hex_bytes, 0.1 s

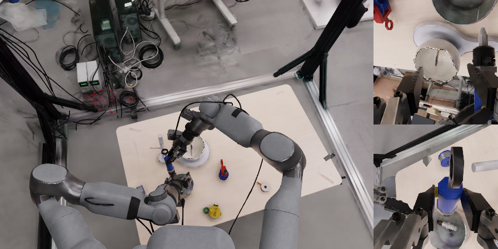R -54 1127 417, -55 71 -44, -9 47 88, 31. L 6 1142 365, 22 72 66, -95 31 -2, 51. Camera 1315, 2 89 46, 100 -2 0

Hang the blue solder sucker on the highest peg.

804826808800800800FFF8008008008008008007C9
